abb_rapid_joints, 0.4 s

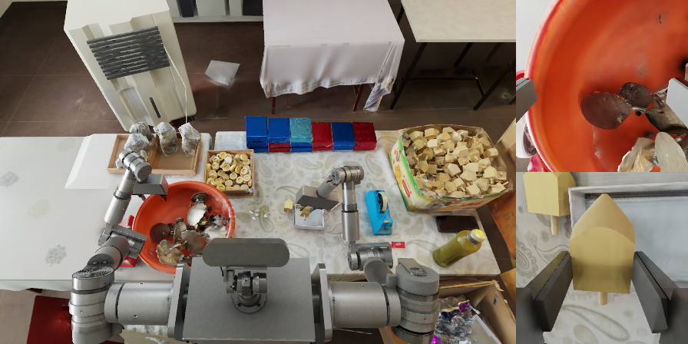R joints 132 -88 -95 -86 24 123 20, 445 -207 85, 2 26 -97, -6 -96 -26, 36. L joints -123 -74 115 -114 -36 135 -40, 452 427 172, 0 2 -100, -1 -100 -2, 80. Camera -130 -37 1306, 53 3 -85, 1 -100 -2
T_ROB_R: MoveAbsJ [132.0,-87.6,-94.8,-85.7,24.1,123.0,19.9], vmax, fine, tool0;
T_ROB_R: g_MoveTo 35.5;
T_ROB_L: MoveAbsJ [-122.8,-74.4,114.6,-114.2,-36.1,134.9,-40.4], vmax, fine, tool0;
T_ROB_L: g_MoveTo 80.0;

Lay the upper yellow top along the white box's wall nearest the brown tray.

T_ROB_R: MoveAbsJ [130.4,-87.9,-95.9,-83.8,23.7,119.9,19.4], vmax, fine, tool0;
T_ROB_R: g_MoveTo 22.1;
T_ROB_L: g_MoveTo 79.1;
